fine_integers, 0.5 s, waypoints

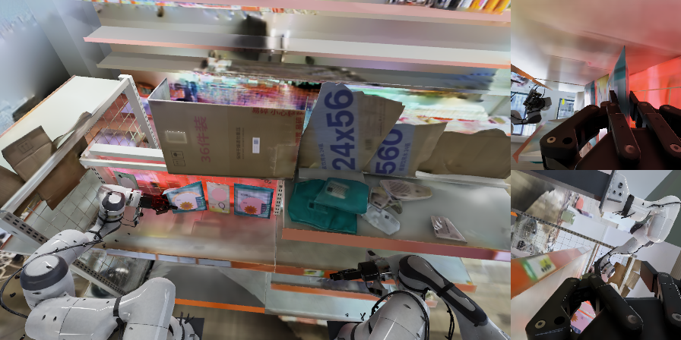R 216 -274 115, -15 98 -15, -36 8 93, 54. L 561 467 66, 9 -89 -44, 98 16 -13, 18. Camera -94 75 1138, 65 -1 -76, 2 -100 3
21552,-27404,11515,-5696,22104,19579,5366,56062,46688,6565,13500,17201,-9788,1771

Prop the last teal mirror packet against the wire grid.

21557,-27400,11522,-5693,22113,19581,5382,56920,46911,5548,13518,17191,-9796,45
